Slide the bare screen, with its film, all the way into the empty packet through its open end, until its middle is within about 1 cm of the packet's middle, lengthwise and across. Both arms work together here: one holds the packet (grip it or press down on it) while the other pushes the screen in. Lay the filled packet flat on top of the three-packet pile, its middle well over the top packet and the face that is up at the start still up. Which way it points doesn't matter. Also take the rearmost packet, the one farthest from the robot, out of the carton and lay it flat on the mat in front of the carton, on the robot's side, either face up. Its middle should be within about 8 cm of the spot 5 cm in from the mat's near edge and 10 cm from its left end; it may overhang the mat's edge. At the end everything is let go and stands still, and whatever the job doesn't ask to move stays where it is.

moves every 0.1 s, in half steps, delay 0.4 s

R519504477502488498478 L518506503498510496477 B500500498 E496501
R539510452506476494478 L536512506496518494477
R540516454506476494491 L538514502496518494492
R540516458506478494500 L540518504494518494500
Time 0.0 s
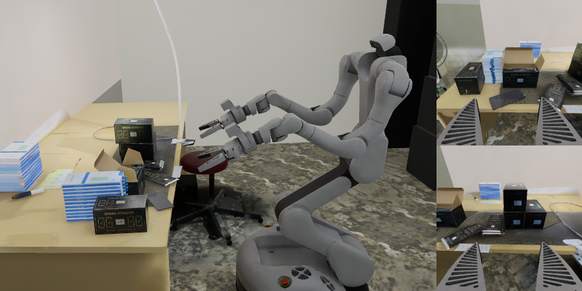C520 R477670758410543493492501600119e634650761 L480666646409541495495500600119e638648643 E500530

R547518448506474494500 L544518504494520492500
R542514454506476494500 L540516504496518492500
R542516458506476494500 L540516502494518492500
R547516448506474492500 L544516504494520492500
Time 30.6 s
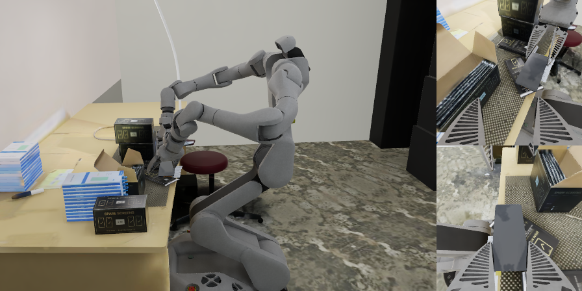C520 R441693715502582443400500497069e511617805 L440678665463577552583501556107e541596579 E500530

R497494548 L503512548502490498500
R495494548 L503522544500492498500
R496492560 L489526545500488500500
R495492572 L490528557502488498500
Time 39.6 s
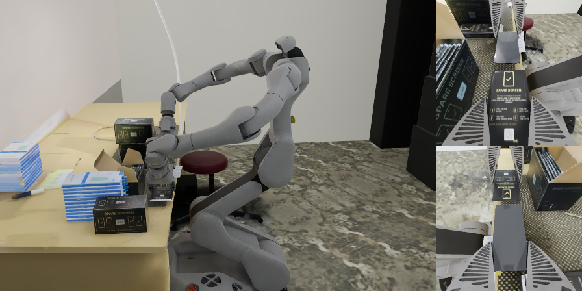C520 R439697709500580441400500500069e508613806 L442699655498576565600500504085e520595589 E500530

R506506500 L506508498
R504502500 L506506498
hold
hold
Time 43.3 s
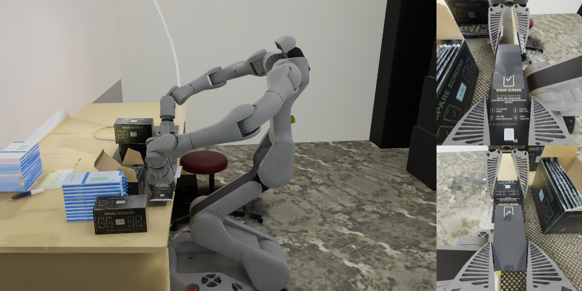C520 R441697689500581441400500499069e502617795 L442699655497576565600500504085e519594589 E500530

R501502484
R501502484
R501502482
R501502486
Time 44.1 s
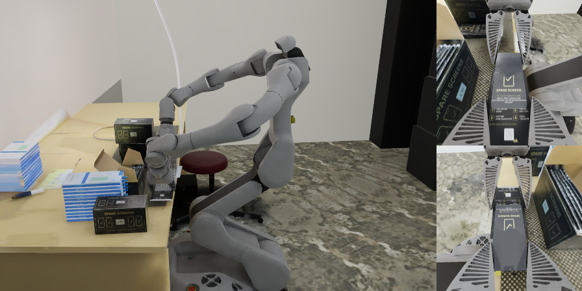C520 R442698680500580441400500499069e499618789 L442699655497576565600500504085e519594589 E500530

R500502496
hold
hold
hold
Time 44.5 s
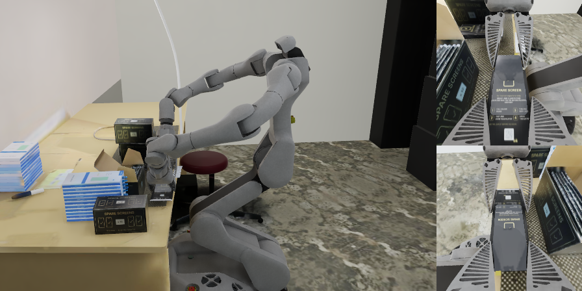C520 R442698678501580441400500499069e499618788 L442699655497576565600500504085e519594589 E500530

R500500500502502500519
R500500500502502500519
R504500498500500500512
hold
hold
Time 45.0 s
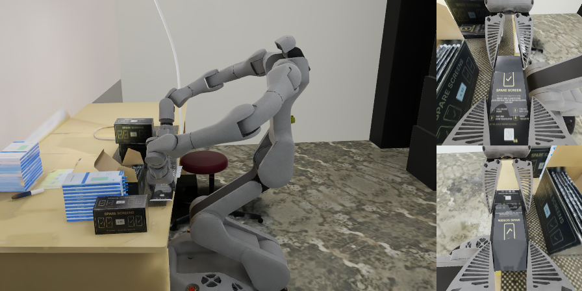C520 R441698678500581441400500500076e498618787 L442699655497576565600500504085e519594589 E500530

hold
hold
R500500530498498500500
R498500554496496502500
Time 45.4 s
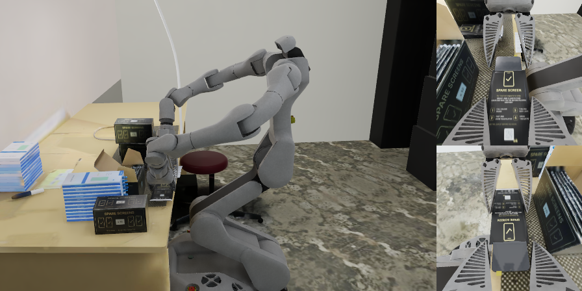C520 R442698678500581441400500500087e499618789 L442699655497576565600500504085e519594589 E500530

R494502554
R497504546498498502500
R499504540
R499506538500498502500
R500504530
R500504524498498502500
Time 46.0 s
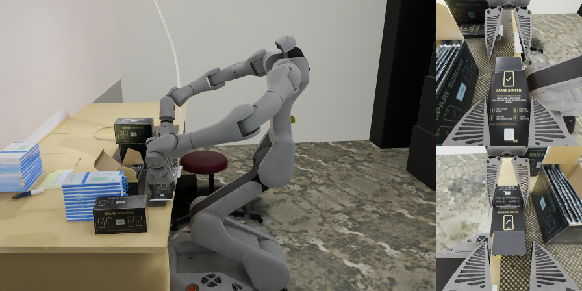C520 R441697688500579438400499499087e502617795 L442699655497576565600500504085e519594589 E500530

R501504520
R501504516
R499508510502498500460
R500512506502498500460
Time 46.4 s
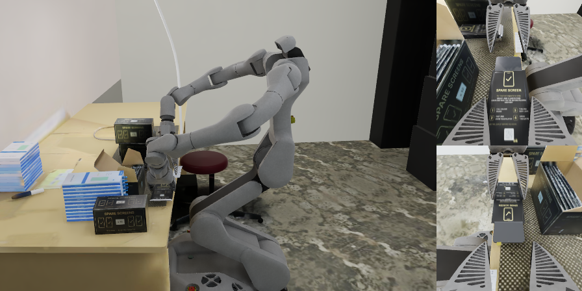C520 R441697692500578437400498498087e504617798 L442699655497576565600500504085e519594589 E500530

R500516504500498500460
R502518506500498500482
R504516504502500500492
R504510502
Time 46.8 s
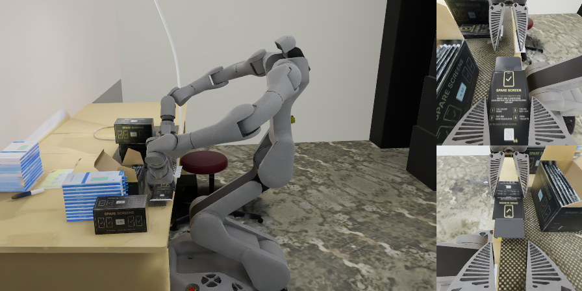C520 R440698694500578437400498497043e505617799 L442699655497576565600500504085e519594589 E500530

R504508504
R502508504
R502508504
R500506504
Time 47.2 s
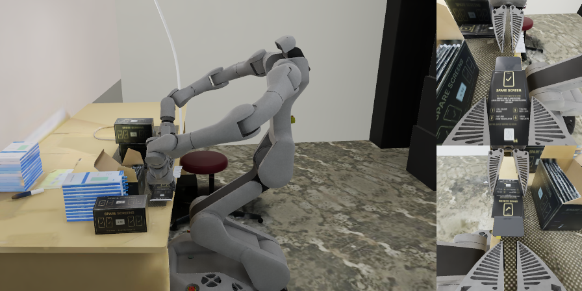C520 R440699694500578437400498497024e505617799 L442699655497576565600500504085e519594589 E500530

R500504502
hold
hold
hold
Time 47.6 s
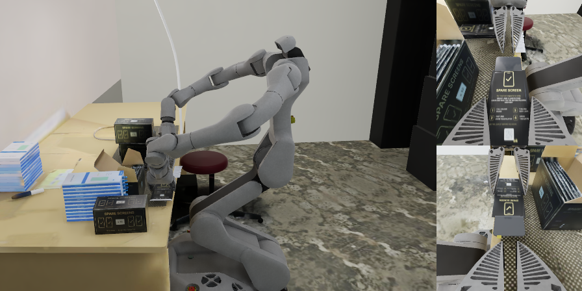C520 R441700695500578437400498497024e505618799 L442699655497576565600500504085e519594589 E500530

R501504488496500496500
R502506474495500490500
R507500456495498492500
R506494446
R502494466
R500494472
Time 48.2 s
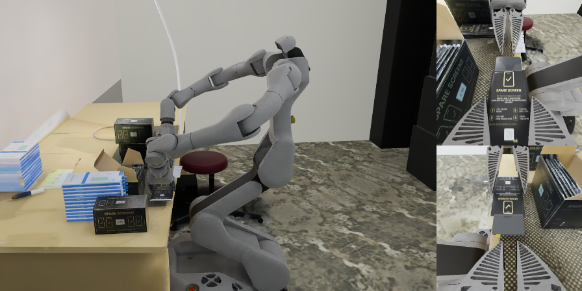C520 R441702693502578437400501498024e505618797 L442699655497576565600500504084e519594589 E500530

R498494470
R500492466
R500492478
R499492484
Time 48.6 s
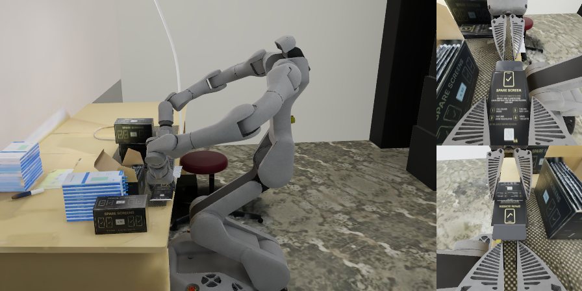C520 R441702686504577436400502497024e502620792 L442699655497576565600500504084e519594589 E500530

R499494484
R499494482
R499494484
R499494486
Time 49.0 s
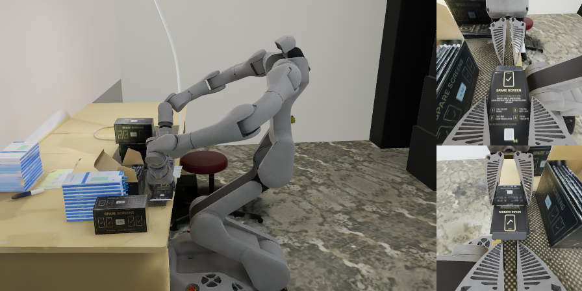C520 R442702682504577436400502496024e501621790 L442699655497576565600500504084e519594589 E500530

R499494484
R499494484
R499492490
R498492494
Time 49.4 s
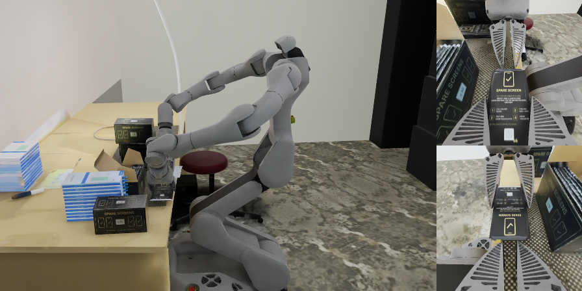C520 R442702679504577436400502496024e501621788 L442699655497576565600500504084e519594589 E500530

R498492494
R498492494
R498492494
R498492494
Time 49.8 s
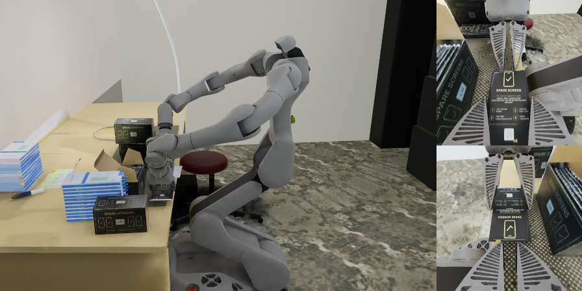C520 R442702678504577436400502497024e500621787 L442699655497576565600500504084e519594589 E500530

R498492494
R500494496
R500494496
R500496496
R500496496
R500496496
R500496496
R500496496
R500496496
R500496496
R500496496
R500496496
R498492526
R498486554
R499484574
R503482576500502502500
R503482576
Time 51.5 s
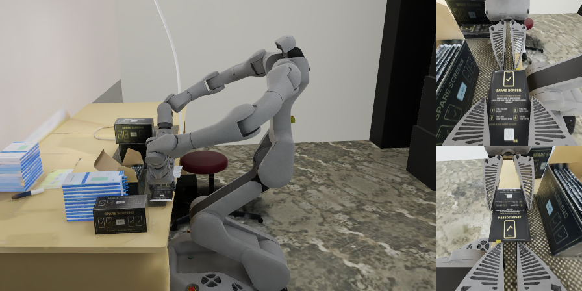C520 R442701681504576436400502496024e501620790 L442699655497576565600500504084e519594589 E500530

R507484577502504500500 L500494524506492502500
R509486577 L498488550514484503500
R510486577 L500486554516482503500e525500484
R506490551 L502494530510488501500
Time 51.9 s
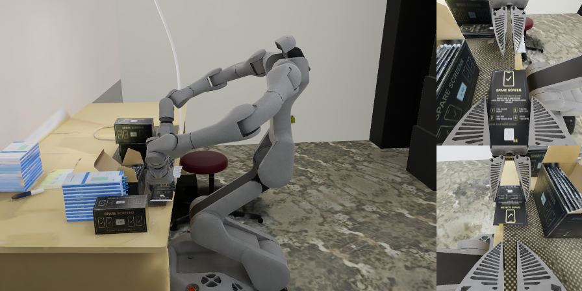C520 R442696695502576435400501497024e506617800 L441698656496576565600501505084e520594588 E500530

R506492551500502502500e528496528 L502490532510488501500
R510488563e536494535 L497486548514482503500
R514496581 L500486556516482503500
R508498555 L504494532510488501500
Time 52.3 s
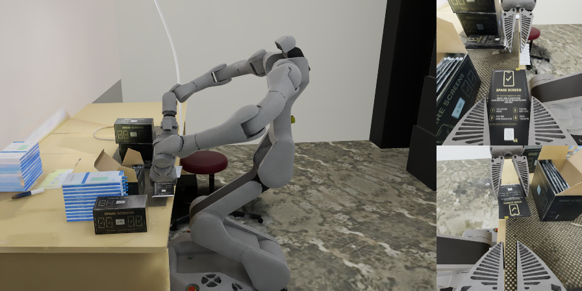C520 R443694706502577436400501499024e511614807 L442696665489570571599502513084e524594586 E500530

R506498553502502500500 L500496532508486501500
R509496565502504500500 L493490546510480503500
R510494579 L496492556510478503500
R510496553 L500496534506486500500
